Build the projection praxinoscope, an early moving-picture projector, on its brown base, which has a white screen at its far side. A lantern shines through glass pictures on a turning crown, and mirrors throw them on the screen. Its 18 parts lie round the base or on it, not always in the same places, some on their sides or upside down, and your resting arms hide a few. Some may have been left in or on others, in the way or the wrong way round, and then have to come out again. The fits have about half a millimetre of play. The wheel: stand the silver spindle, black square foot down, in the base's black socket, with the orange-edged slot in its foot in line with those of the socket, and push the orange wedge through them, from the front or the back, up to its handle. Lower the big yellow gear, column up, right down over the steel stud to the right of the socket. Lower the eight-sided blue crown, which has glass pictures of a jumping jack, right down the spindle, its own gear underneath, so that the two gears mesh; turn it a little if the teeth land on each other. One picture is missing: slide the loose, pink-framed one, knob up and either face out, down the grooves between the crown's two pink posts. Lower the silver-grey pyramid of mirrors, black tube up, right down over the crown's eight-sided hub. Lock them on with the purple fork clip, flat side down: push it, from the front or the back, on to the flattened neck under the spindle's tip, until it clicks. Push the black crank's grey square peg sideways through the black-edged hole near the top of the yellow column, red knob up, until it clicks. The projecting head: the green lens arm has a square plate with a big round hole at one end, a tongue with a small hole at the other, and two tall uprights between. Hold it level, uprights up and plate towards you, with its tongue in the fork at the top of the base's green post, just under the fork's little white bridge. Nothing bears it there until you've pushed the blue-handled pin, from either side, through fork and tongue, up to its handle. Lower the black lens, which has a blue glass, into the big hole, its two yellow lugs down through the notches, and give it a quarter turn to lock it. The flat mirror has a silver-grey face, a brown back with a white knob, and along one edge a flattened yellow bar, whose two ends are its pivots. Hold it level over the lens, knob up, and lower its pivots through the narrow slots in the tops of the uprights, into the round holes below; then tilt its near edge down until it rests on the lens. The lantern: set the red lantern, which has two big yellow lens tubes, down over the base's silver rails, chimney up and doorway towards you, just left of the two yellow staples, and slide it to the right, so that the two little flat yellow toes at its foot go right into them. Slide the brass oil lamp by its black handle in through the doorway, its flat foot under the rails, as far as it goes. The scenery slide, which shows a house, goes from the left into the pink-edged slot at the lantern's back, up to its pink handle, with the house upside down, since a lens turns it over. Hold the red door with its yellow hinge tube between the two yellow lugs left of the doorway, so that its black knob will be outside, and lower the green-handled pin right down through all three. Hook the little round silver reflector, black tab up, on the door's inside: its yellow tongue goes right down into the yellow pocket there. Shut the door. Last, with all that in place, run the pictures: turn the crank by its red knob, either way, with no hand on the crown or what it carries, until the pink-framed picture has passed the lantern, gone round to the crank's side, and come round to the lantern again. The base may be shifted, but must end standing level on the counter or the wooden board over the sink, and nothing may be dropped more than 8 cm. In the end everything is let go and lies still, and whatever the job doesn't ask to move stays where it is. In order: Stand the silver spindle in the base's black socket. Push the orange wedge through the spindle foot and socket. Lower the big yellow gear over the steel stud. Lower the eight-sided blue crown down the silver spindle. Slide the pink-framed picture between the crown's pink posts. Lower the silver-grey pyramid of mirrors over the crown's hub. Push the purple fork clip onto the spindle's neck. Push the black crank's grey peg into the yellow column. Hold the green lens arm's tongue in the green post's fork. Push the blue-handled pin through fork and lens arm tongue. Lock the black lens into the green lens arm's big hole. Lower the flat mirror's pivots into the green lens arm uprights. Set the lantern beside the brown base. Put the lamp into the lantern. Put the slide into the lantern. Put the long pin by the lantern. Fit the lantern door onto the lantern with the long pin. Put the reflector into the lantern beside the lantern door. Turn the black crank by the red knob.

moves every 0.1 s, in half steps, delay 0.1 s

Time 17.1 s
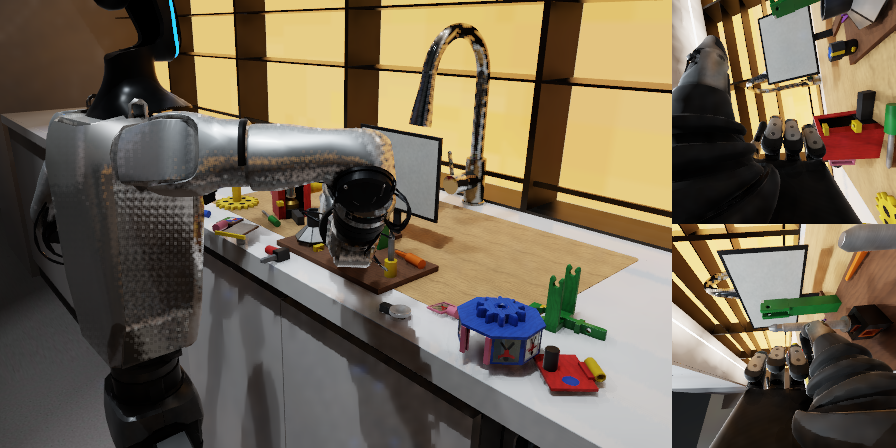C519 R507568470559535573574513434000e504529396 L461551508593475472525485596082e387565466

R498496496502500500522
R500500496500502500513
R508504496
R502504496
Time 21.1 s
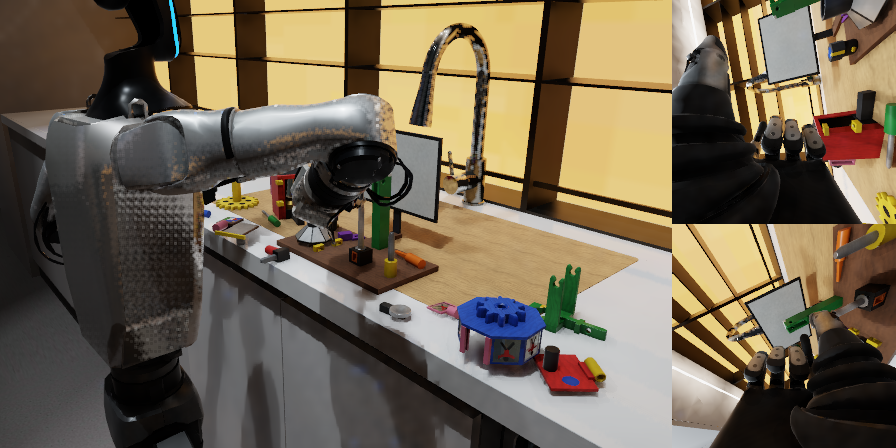C519 R507555463562560551536536414023e503519388 L461551508593475472525485596082e387565466

R518494503503530538500
R518494507503528538500
R518496507503528536500
R520500507501528536500
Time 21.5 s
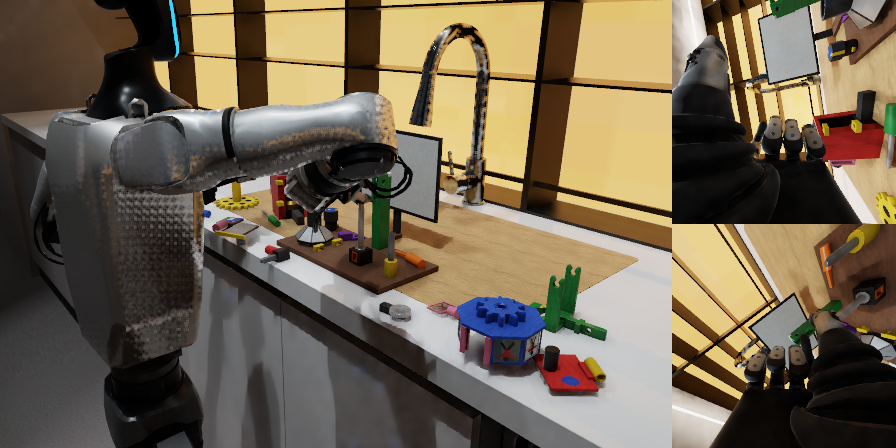C519 R510555463555573540512541410023e503519390 L461551508593475472525485596082e387565466

R522502509501530536500
R524504511501530536500
R524508511503530536500
R526508511503532536500
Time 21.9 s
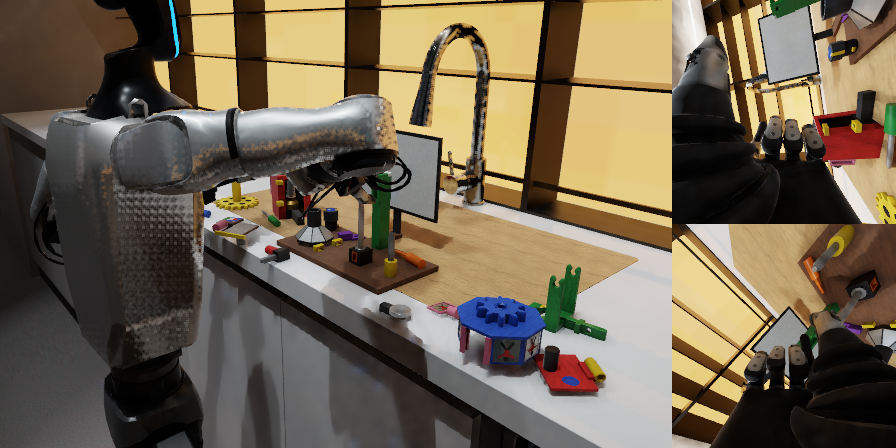C519 R513557464543585530484540410023e503519393 L461551508593475472525485596082e387565466

R526510513503532536500
R526510513503532536500
R528512513503532536500
R528514513503532536500
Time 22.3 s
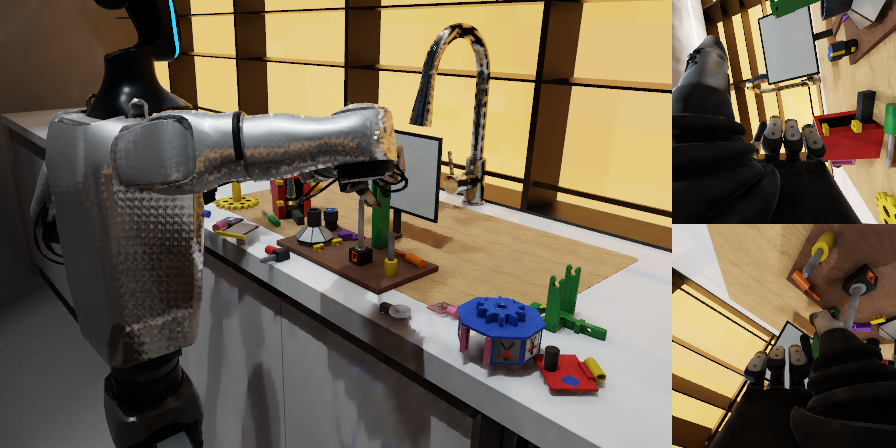C519 R517560466528593523460533415023e503522397 L461551508593475472525485596082e387565466

R529518515503532536500
R529522515503530536500
R529526515503530536500
R529528515503530536500
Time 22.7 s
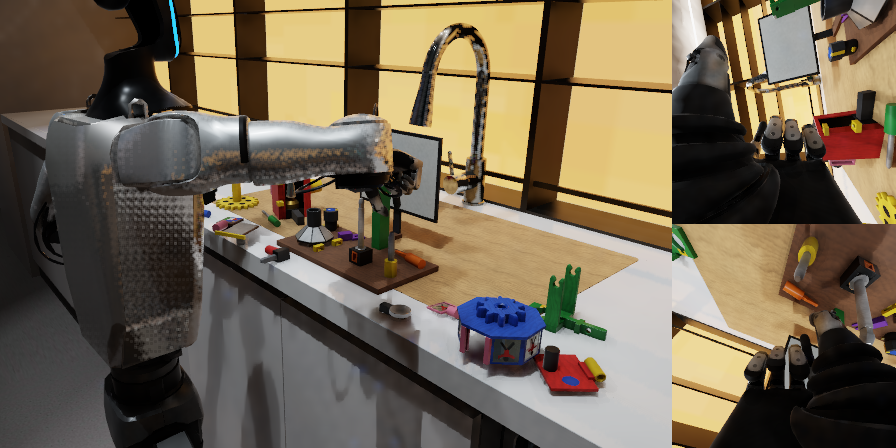C519 R520564468514597519442524422023e503525400 L461551508593475472525485596082e387565466

R529530515503530534500
R526530513503528530500
R522524509503522522500
R520520505503518518500
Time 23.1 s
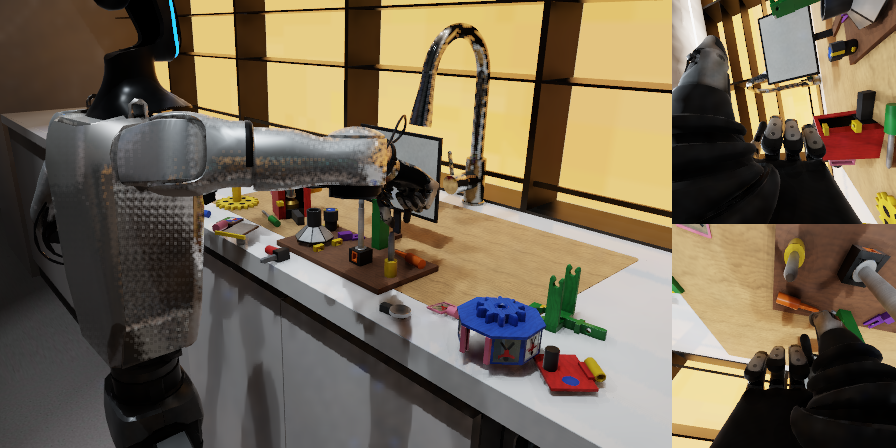C519 R524571470498598518426511433023e502529405 L461551508593475472525485596082e387565466

R516516505502514514500
R512514506502510512500
R510512506502508510500
R510510506502508510500
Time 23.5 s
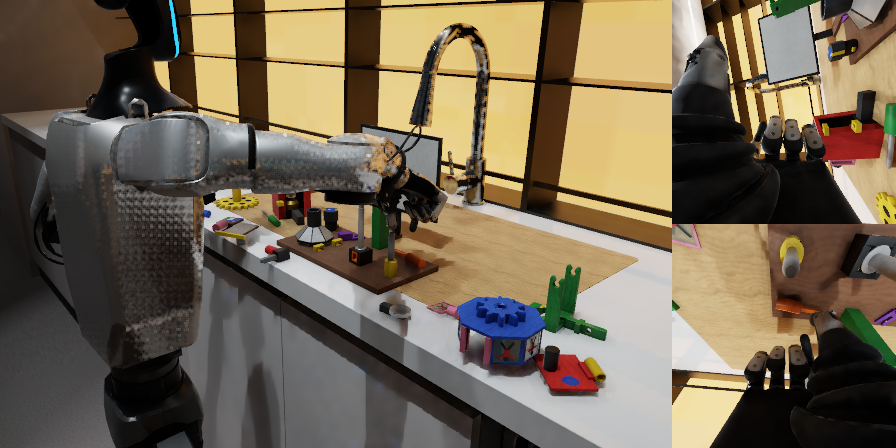C519 R526574470491598519421505439024e501531407 L461551508593475472525485596082e387565466

R510512506502508510500
R510512504502508510500
R506508504502506506500
R502500504
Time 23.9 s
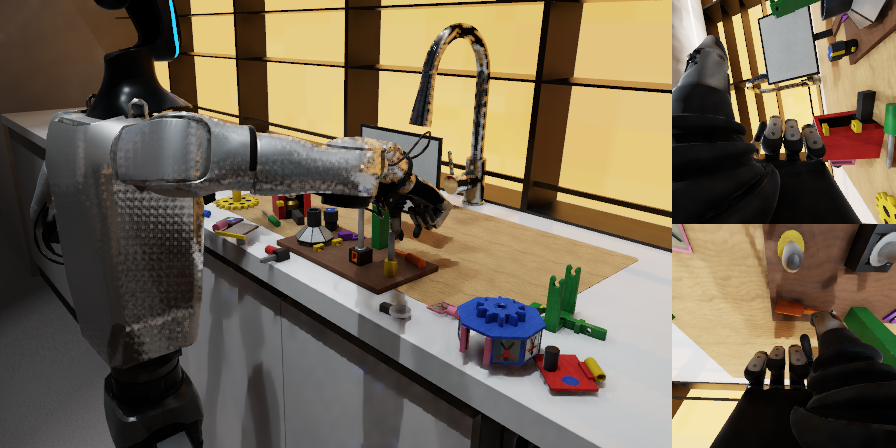C519 R527577471487597520418500443024e501532409 L461551508593475472525485596082e387565466

R500498502
hold
hold
hold
hold
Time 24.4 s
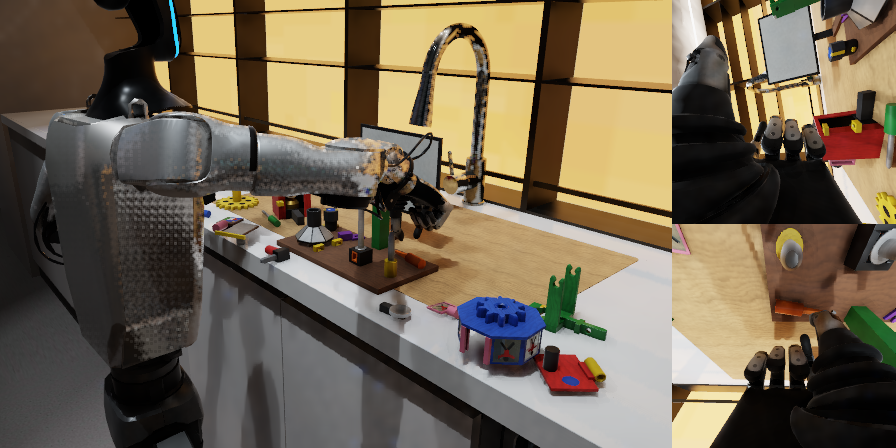C519 R527577471486597520418500443024e501532409 L461551508593475472525485596082e387565466

hold
hold
R502514496
R502526492498500502500
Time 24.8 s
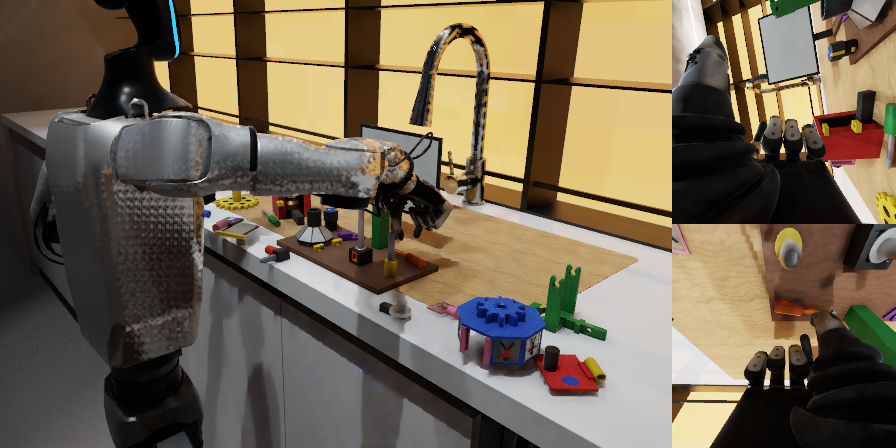C519 R527577471486597521418500443024e501533409 L461551508593475472525485596082e387565466

R502522494
R502518496
R502518496
R500516498
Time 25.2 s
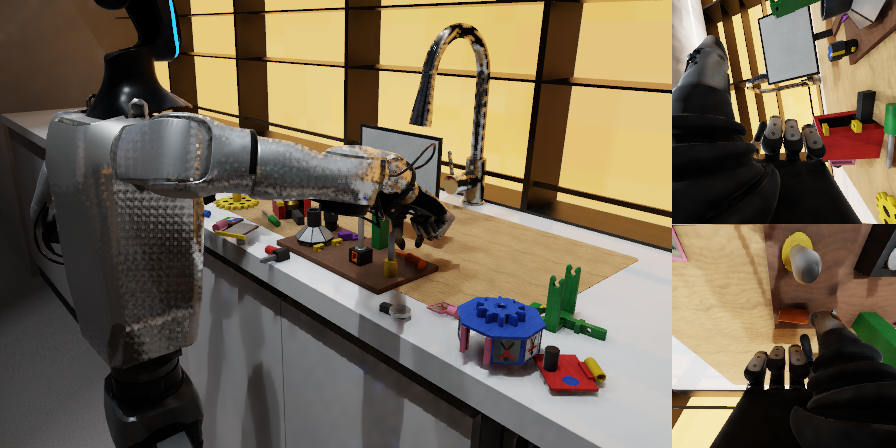C519 R528581469485597520417499444024e500534408 L461551508593475472525485596082e387565466

R502514498
R502516498
R500514498
R500512498
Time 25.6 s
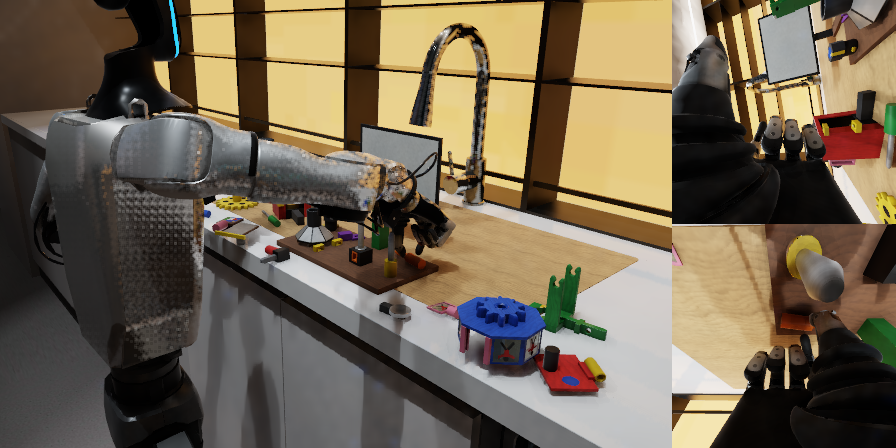C519 R528584469485597520417498444024e500536408 L461551508593475472525485596082e387565466

R502512498
R502510498
R502508498
R500506498
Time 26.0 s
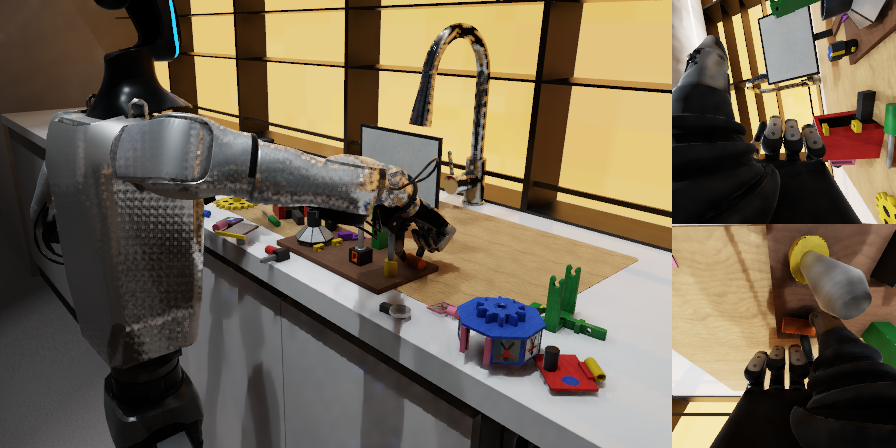C519 R528585469484597521417499444024e500537408 L461551508593475472525485596082e387565466

hold
R500502500500498498474
R500502500500498498474
R500500500500500498489
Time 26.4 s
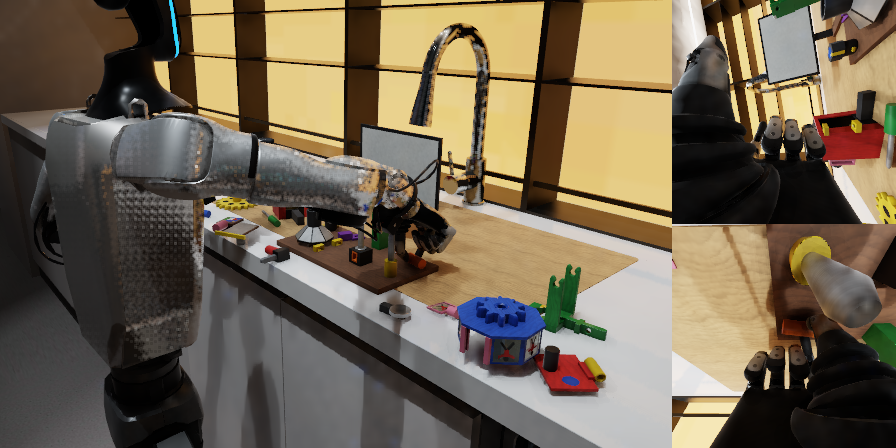C519 R528586468485597521417499444015e500537408 L461551508593475472525485596082e387565466

R502500498498500498489
R502500500500500498489
hold
hold
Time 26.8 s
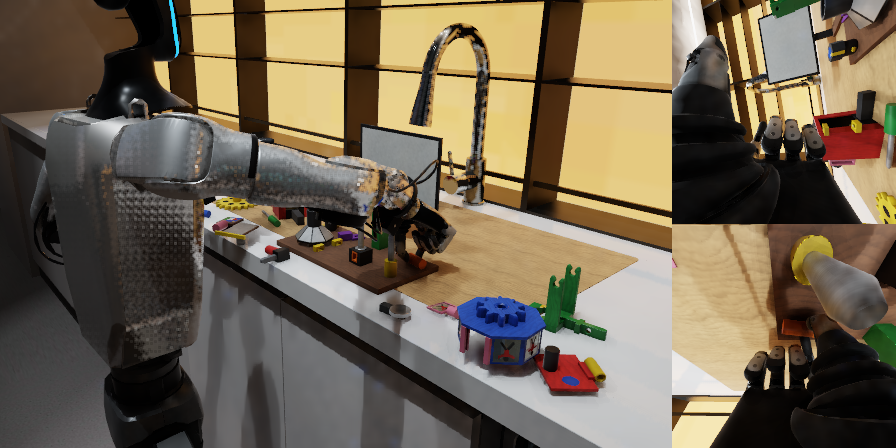C519 R528586468485597521417499444015e500537408 L461551508593475472525485596082e387565466

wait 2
L505488480516498499460
L511476460530496499460
L516470443542496501470
L516468441546494500488
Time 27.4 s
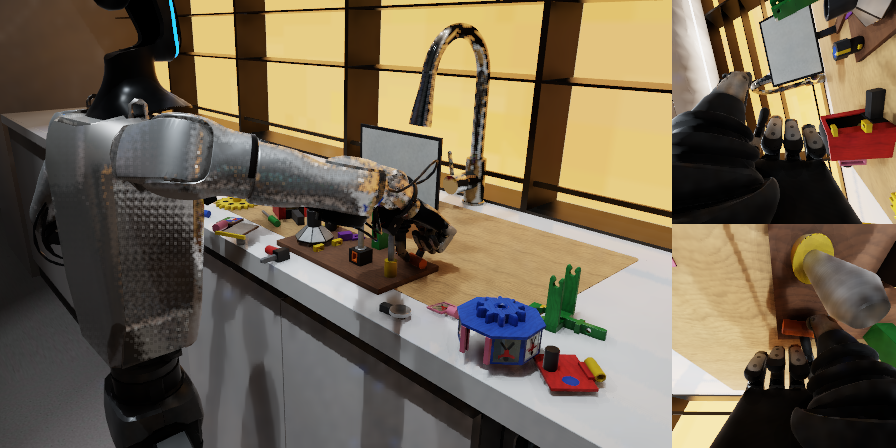C519 R528586468485597521417500444015e500537407 L462548504593478472523476594039e387565465

R500478500 L516472441548494500500
R500456500 L516474443548494500500
R490434496502500510490 L516476445546494500500
R480426491505500520490 L516476449546494500500
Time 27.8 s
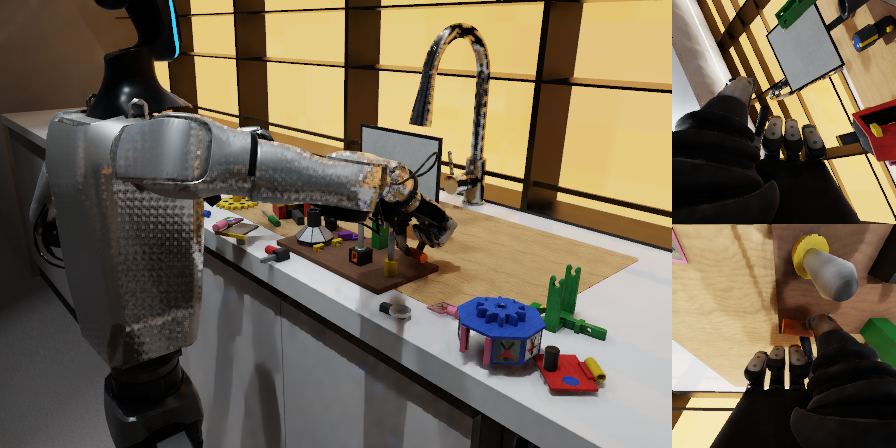C519 R529582468486597520417499444015e501535407 L465543494594486470520450584030e387566465

R466424491507502532490 L514480455542494501500
R456424496507500536490 L513484462538496501500
R458430499507500534490 L511488470532496501500
R456430502509500536490 L511490472534496501500
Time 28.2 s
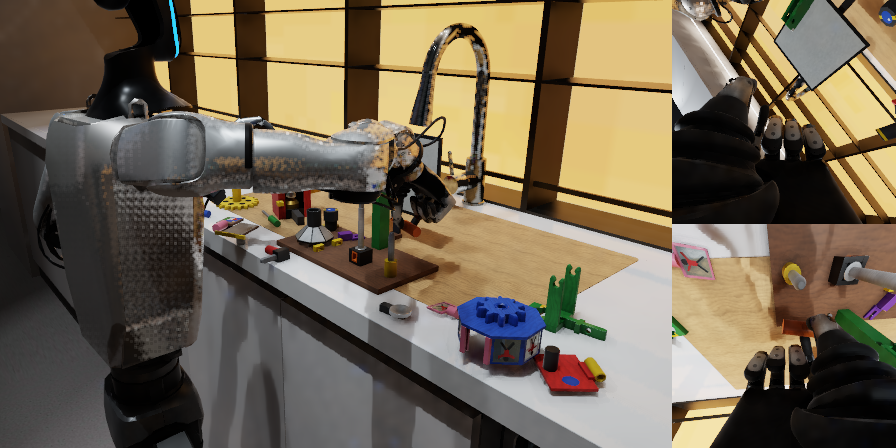C519 R524569466471593523418488445015e503528403 L467540487595494470517431570030e389567465

R450430504509500540490 L511490470536494501500
R458442503507500534490 L509492474530496501500
R454442508507500536490 L509490474532496501500
R448440510509500540490 L509490474536496499500
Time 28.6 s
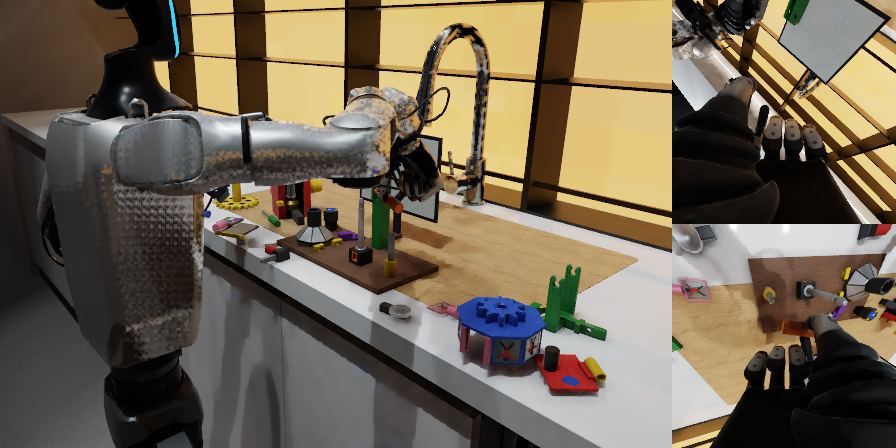C519 R517559466454585525421474444015e503524402 L469538483596500472516419556030e390567466

R460452509509502532490 L507492480528496499500
R456456512509500534490 L507494480530496501500
R451450516509500540490 L509494478536494501500
R443444522510500548490 L509492474546494500500
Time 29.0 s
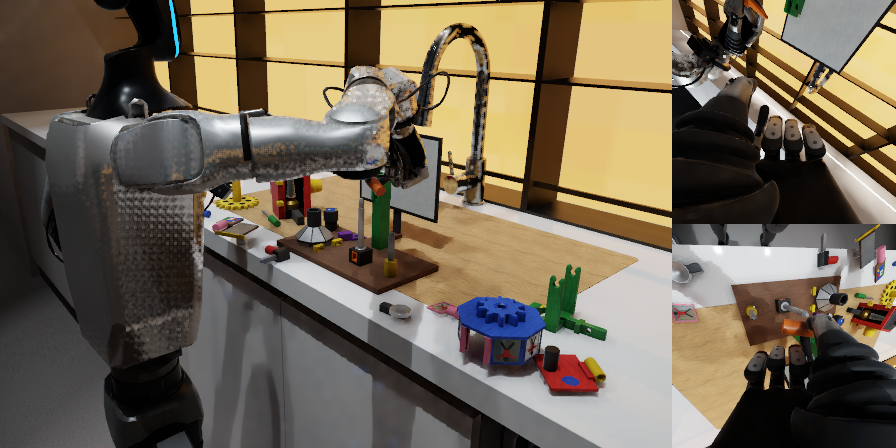C519 R510552468439574529427462443015e502521403 L470536479597505475515409539030e391567467

R443448522510500550490 L509492476546494500500
R445454522510500552490 L509494480546494500500
R447456522512500552490 L509494482546494500500
R453456524512500552490 L507498484546492500500
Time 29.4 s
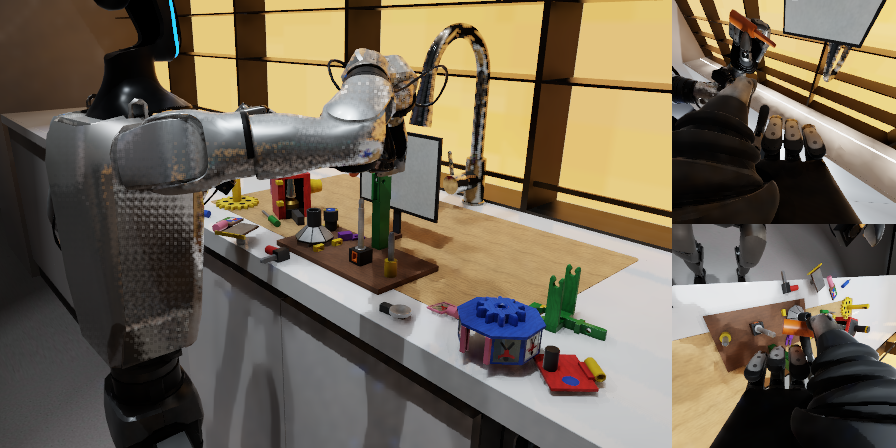C519 R500545471422553532439446442015e502521407 L472534475597511481514402513030e392566470

R455458522512500550490 L508500486546492500500
R461464519510500552490 L506500490546492500500
R465466515510500552490 L506500492546492500500
R468468513510500552490 L506500494546492500500
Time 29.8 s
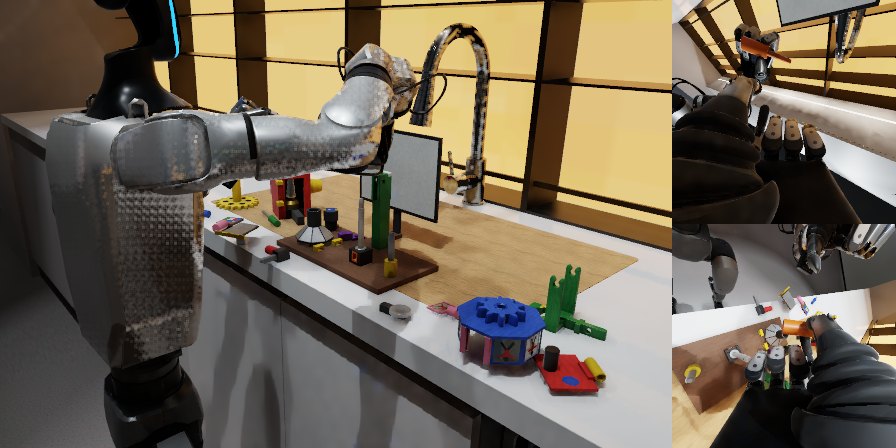C519 R493539476411528536455434439015e501522410 L473534472598516488514402485030e393564473

R472468513512500552490 L506498496546492498500
R474470511512498552490 L504498498546492498500
R478470509512498552490 L504500498546492500500
R482470505512498552490 L504500498546492500500
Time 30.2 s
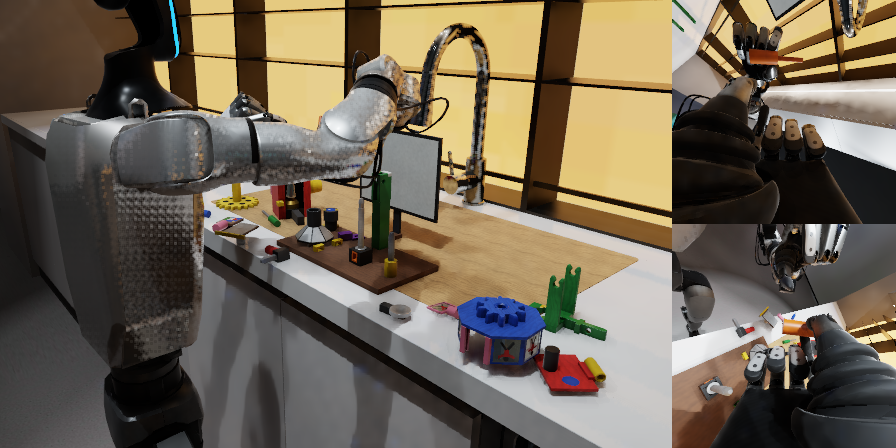C519 R490536478408501538474427437015e500526412 L474534471598518497515410459030e393561476

R484468503512498550490 L504498498544492498500
R488474500509498536490 L502498500530496499500
R488474498509496536490 L500498500530496499500
R486474496509496542490 L500498498534494499500
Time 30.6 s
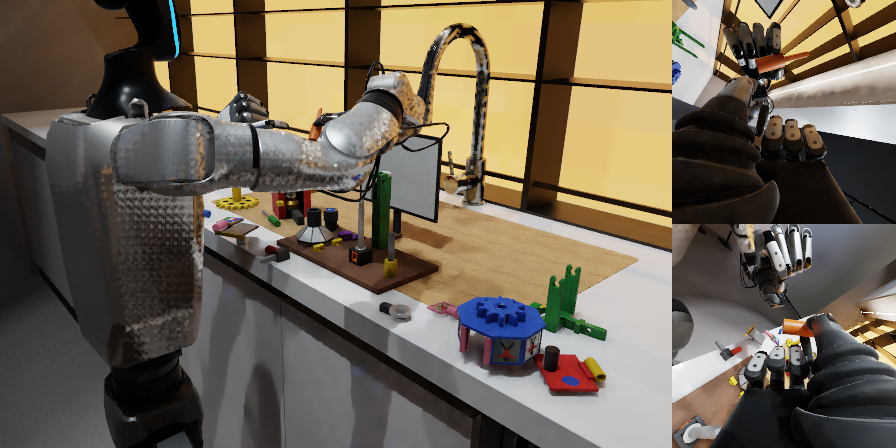C519 R488533479411477539490426434015e499529413 L474535470598518504517422440030e393558478

R488478496509496534490 L502498500528494499500
R488474494511498534490 L502496500514498498500
R488474494511498538490 L500494504
R486476494509496532490 L500496504
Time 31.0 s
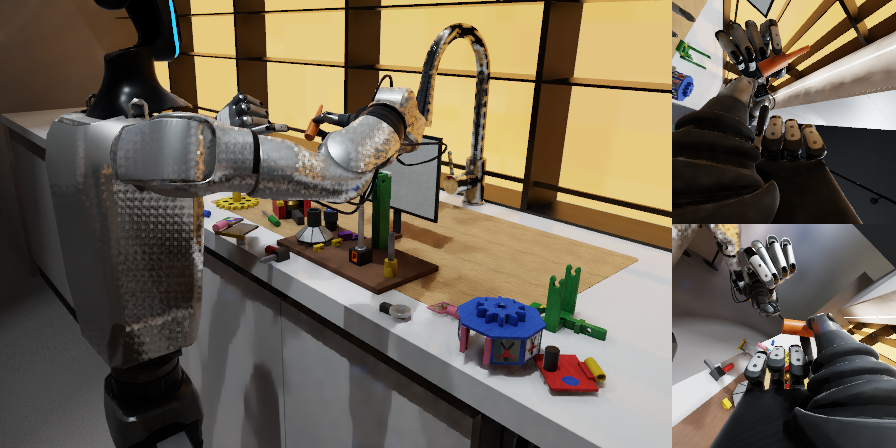C519 R487532479417459538504427431015e499533413 L475535469598518508518431430030e393557480

R488476496509496518490 L500498506
R490482496506496508490 L500498506
R490486496504496506490 L500498504
R492486496504494506490 L500496502
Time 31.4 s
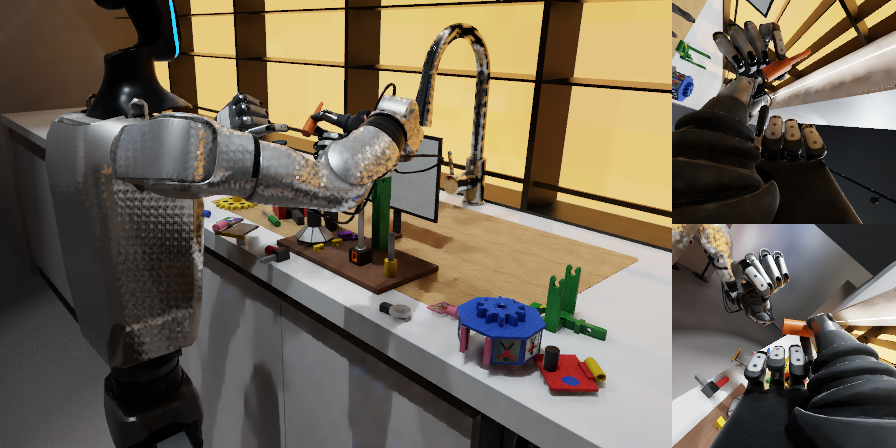C519 R486530478421452538510429430015e499535412 L475535470598517508518431429030e393557480

R492488496504494506490
R494490498504496504490
R494494500
R496496500
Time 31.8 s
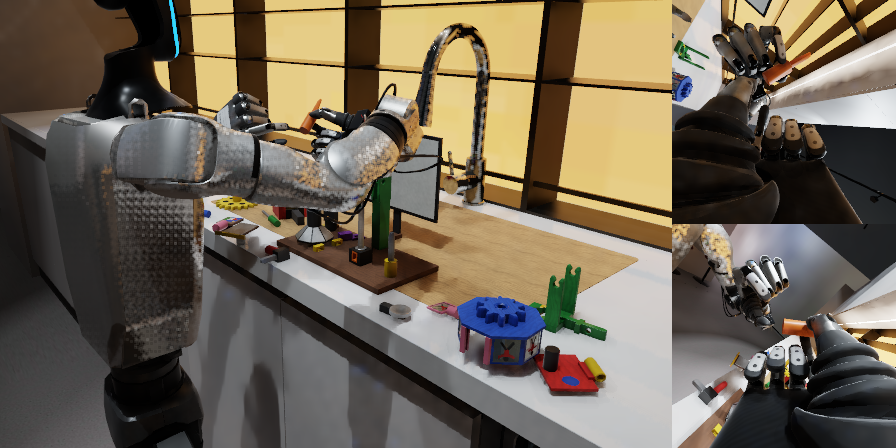C519 R486529478422449536513431429015e499535412 L475535470598517508518431429030e393557480

hold
hold
hold
L512498508500496500500
L524496513
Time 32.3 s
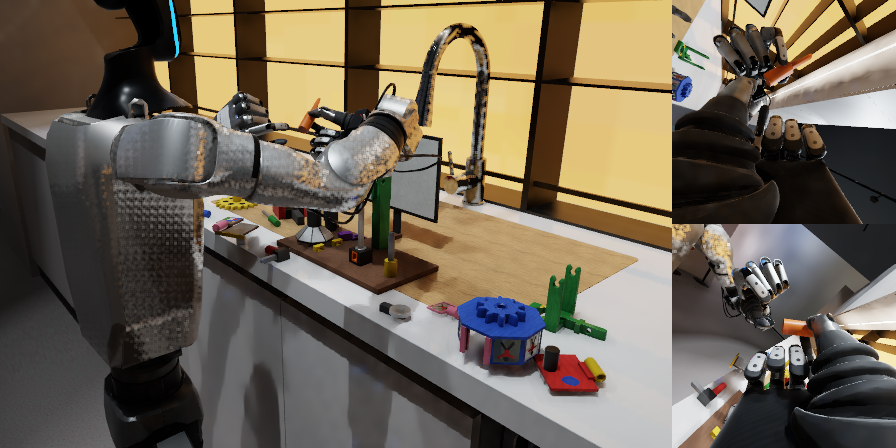C519 R485529478422449535513431429015e499535412 L475534470598517509518431429030e394557480

L522500511
L520506509
L520506507
L516504505
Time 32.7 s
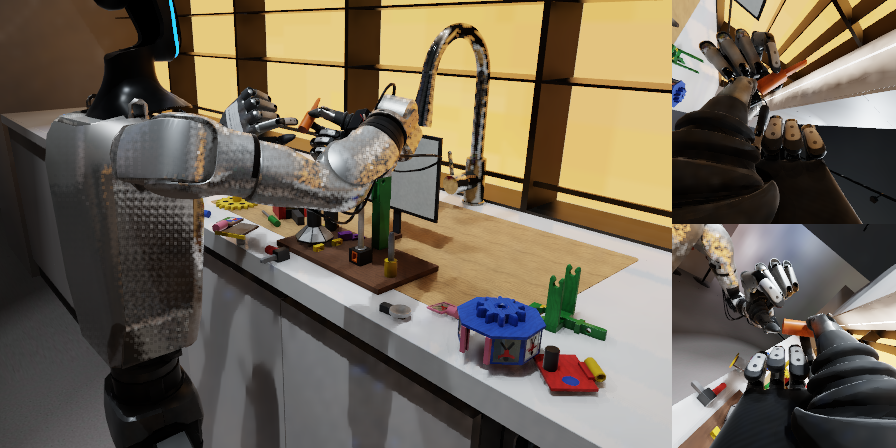C519 R485529478422449535513431429015e499535412 L478533472598516510518431430030e397557481

L514506506
L514506506
L514504504
L512504504
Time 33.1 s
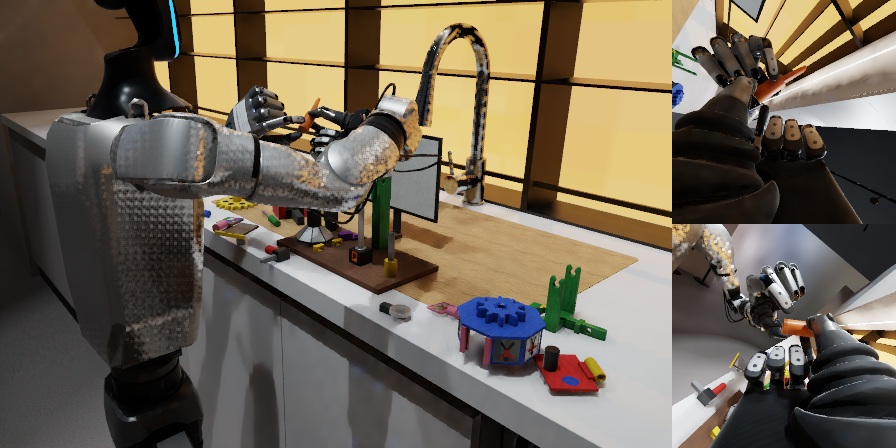C519 R485529478422449535513431429015e499535412 L481532473598516510519431430030e400557482

L512504504
L510504504
L508504502
L504504500
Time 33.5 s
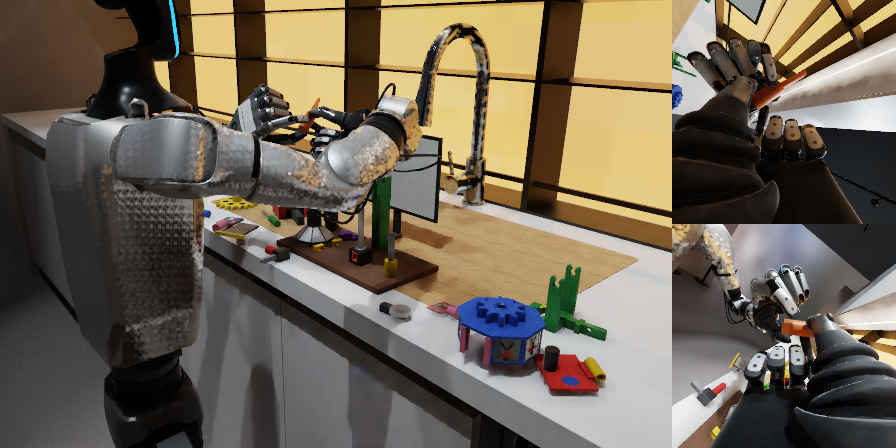C519 R485529478422449535513431429015e499535412 L483532474598516511519431430030e402557483

L504502498
L502502498500500502472
L502502496500500502472
L502504498500500502489
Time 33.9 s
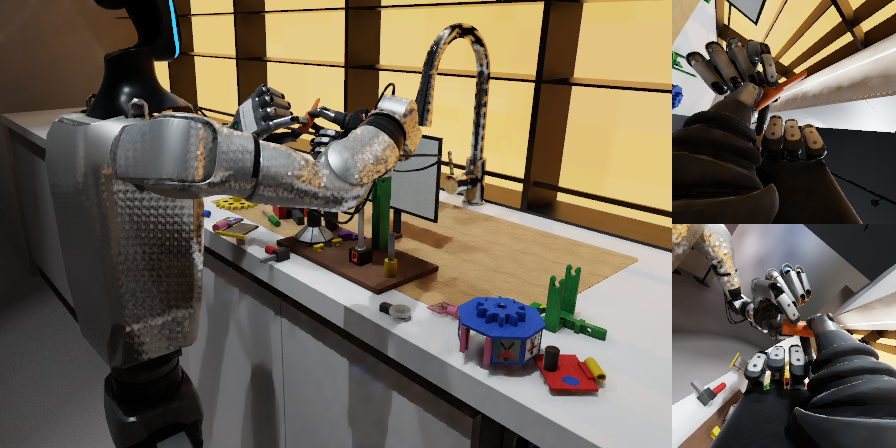C519 R485529478421449535513431429015e499535413 L483532474598516510519431430014e402557483

L502504498500500502489
L500504498500500502489
L500504498
hold
hold
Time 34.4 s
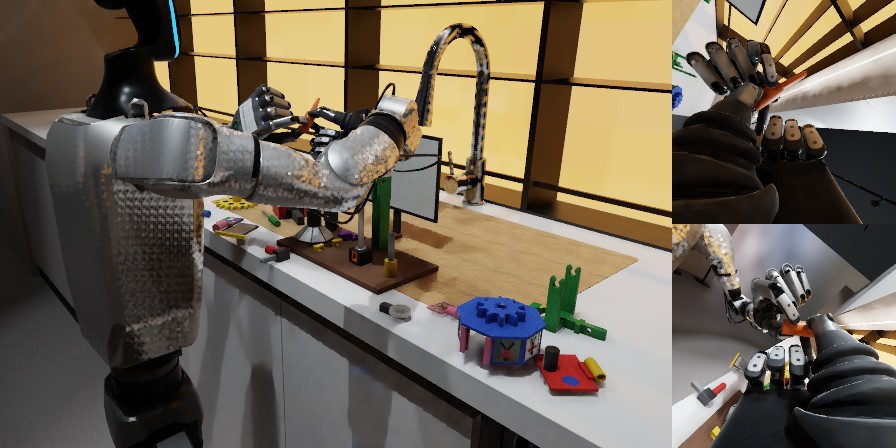C519 R485529478421449535513431429015e499535412 L483532474598517511519431430014e402557483

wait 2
R500500500500500500517
R500500500500500500517
R504502498500500500509
R508504498 L500492504
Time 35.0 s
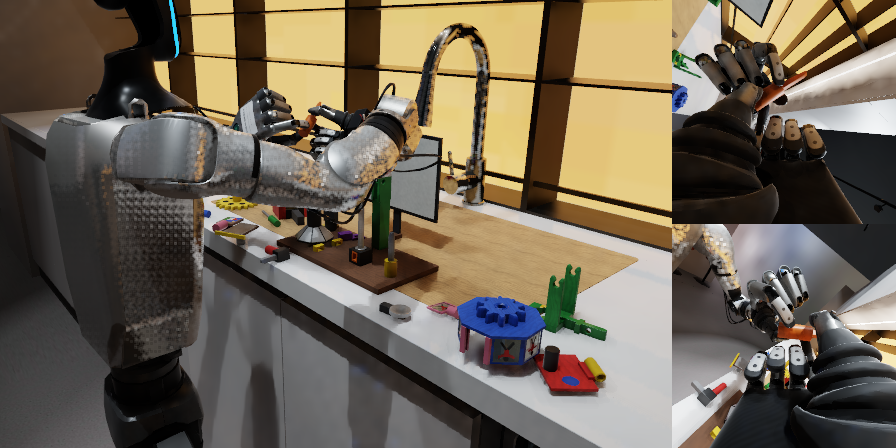C519 R485529478422449535513431429023e499535412 L483534474598519510521432430014e402557483

R516512495 L500492504
R524516493 L500494504
R522518493 L500496504
R518516495
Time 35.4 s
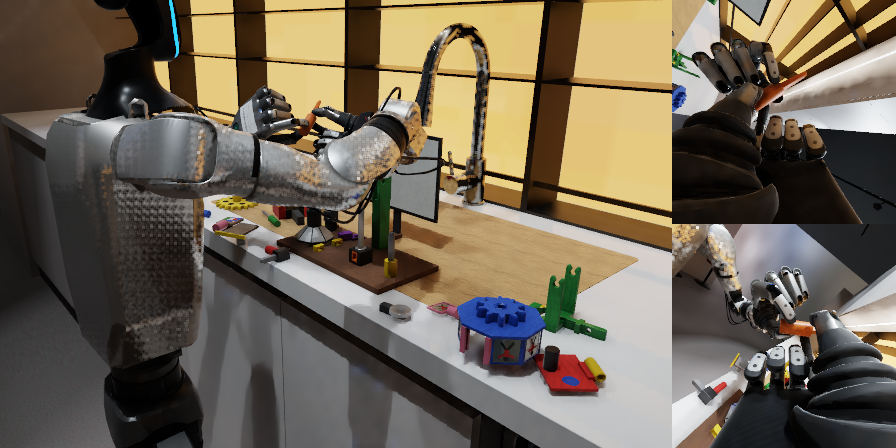C519 R487529477422447534515432428023e499535412 L483533474598518511520432430014e402557483

R516516495
R518518495
R518518495
R518518495
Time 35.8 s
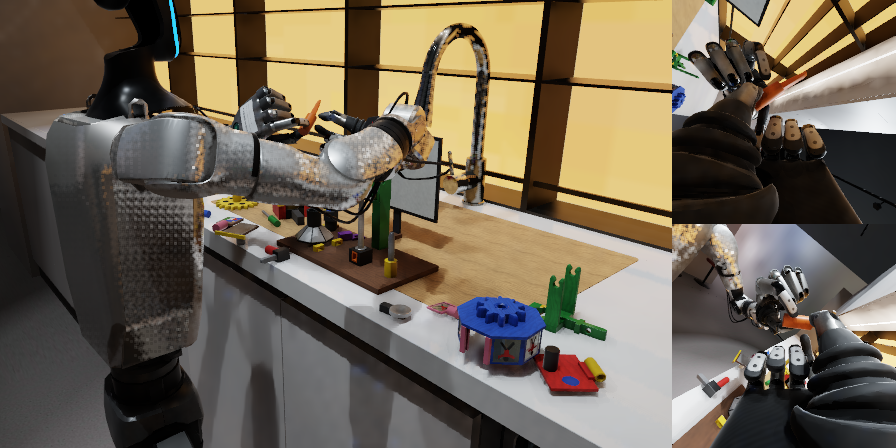C519 R490531476422447534515432428023e499534412 L483533474598518511520431430014e402557483

R514516498
R510512498
R506508500
R504508500
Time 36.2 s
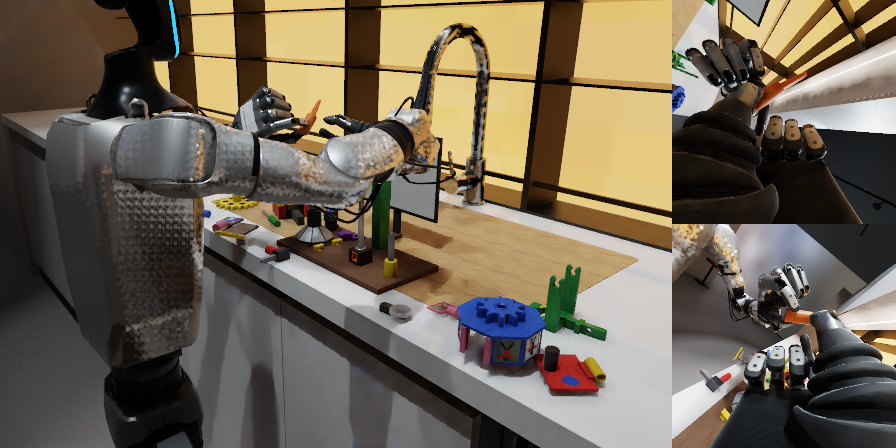C519 R491532476422447534514432428023e499534412 L483533474598518511520431430014e402557483

R502508500
R502508500
R502506500
R502506500
R502504500
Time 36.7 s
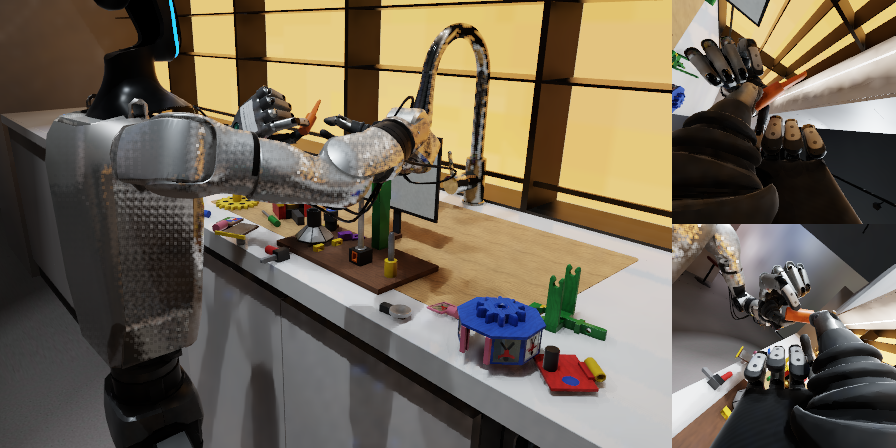C519 R491532476421449534513432428023e499534411 L483533474598518511520431430014e402557483

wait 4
R511498482504512490500
R523496465507524482500
R522484455515528477500
R515474459517526475500
